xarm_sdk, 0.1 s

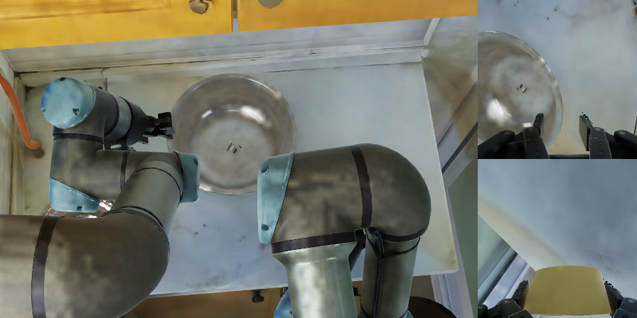R 490 -209 47, 70 -53 -48, 32 83 -46, 81. L 645 163 139, 17 -34 -93, 3 94 -34, 44. Camera 107 67 1465, 34 -4 -94, -11 -99 0
right.set_servo_cartesian([490.2, -209.3, 46.7, -136.4, 48.2, -165.5])
right.set_gripper_position(788)
left.set_servo_cartesian([644.6, 163.1, 139.1, -159.8, 9.6, -178.2])
left.set_gripper_position(426)

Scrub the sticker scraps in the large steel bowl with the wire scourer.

right.set_servo_cartesian([490.6, -190.4, 57.9, -120.6, 24.4, -138.0])
right.set_gripper_position(394)
left.set_servo_cartesian([644.8, 163.2, 139.2, -159.7, 9.5, -178.2])
left.set_gripper_position(421)
